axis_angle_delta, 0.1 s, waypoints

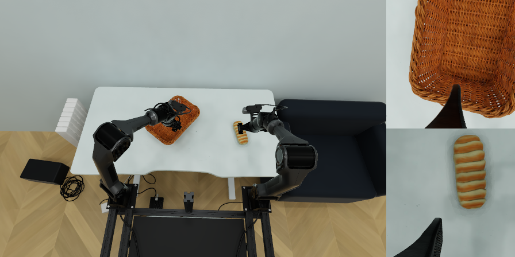R 321 -295 175, 26 2 -97, 13 -99 2, 100. L 340 117 186, 32 7 -94, -44 -87 -22, 69. Camera -152 -4 1084, 46 0 -89, 2 -100 2

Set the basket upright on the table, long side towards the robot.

right position: 2.4 0.4 -1.9; rotation: -0.06 0.84 0.54 2.1
left position: 0.8 -3.5 -2.0; rotation: 0.57 0.69 -0.44 2.6; gripper: 6.8
